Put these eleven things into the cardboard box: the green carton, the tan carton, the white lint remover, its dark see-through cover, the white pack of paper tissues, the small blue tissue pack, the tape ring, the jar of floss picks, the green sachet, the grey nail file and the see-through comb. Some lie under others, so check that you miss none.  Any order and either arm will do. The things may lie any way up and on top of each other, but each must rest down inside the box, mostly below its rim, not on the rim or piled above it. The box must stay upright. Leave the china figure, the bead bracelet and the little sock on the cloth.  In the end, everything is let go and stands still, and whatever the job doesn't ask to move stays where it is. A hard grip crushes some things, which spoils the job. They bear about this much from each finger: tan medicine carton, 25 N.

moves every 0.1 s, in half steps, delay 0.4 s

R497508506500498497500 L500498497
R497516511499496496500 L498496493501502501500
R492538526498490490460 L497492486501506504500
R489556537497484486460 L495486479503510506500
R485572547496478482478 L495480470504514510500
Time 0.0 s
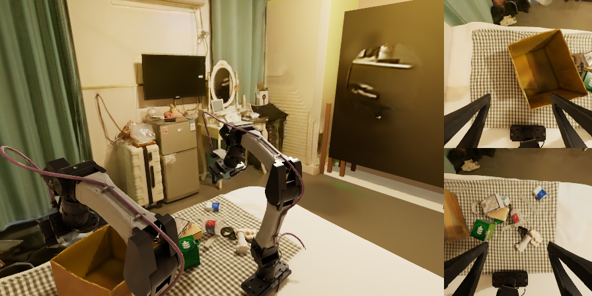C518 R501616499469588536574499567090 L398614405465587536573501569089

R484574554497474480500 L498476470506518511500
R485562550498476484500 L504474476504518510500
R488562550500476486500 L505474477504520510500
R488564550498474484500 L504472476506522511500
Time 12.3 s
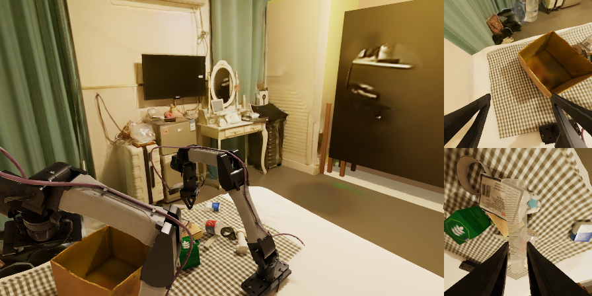C518 R466653508498600496516504599026 L393602386460576551587514548089

R455452423499518513500
R454456424499518513500
R454460427499518513500
R452464426497518511500
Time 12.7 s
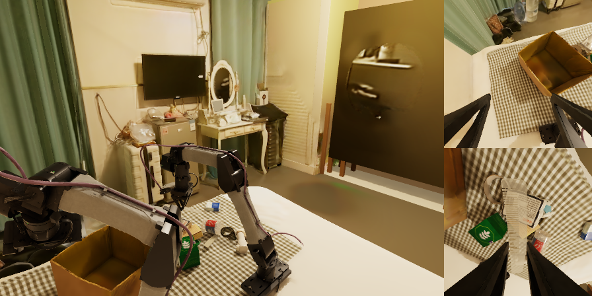C518 R458648496496600496521505598026 L393602386460576551587514548089

R451466424497518511500
R451470427497518511500
R451476424496518510500
R448482424494518509500
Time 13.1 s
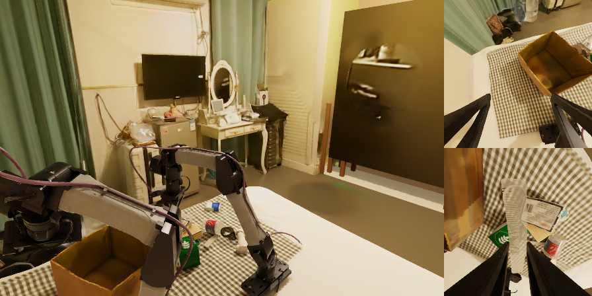C518 R451646484494600494526507596026 L393602386460576551587514548089

R445486424493518510500
R442492424492518509500
R444498423490518507500
R441496423492518509500
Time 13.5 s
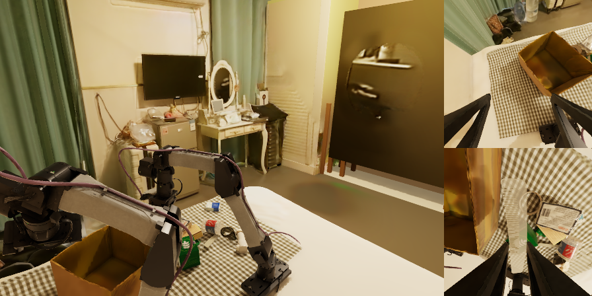C518 R444643472490599494530509595026 L393602386460576551587514548089

R457494447493516507500
R454492447494516511500
R450490443493516513500
R443490436495516514500
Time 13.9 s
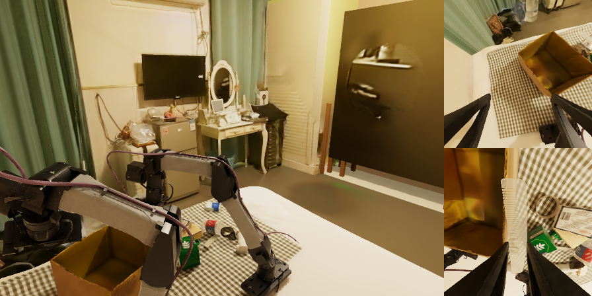C518 R436643460488599491534513593026 L393602386460576551587514548089

R434496425493514516500
R435504420490514516500
R445504438492514514500
R447518448493514510500
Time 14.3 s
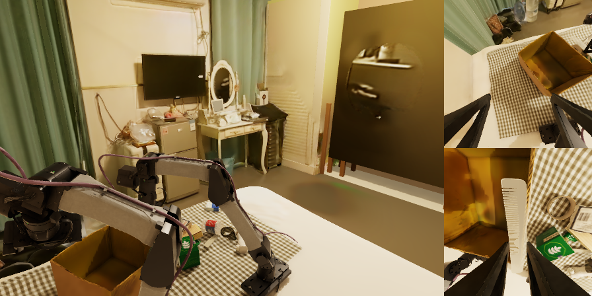C518 R430643451485598489539516591026 L393602386460576551587514548089

R448528453494514509500
R456552462494512500500
R466570469497508494500
R476560482498506493500
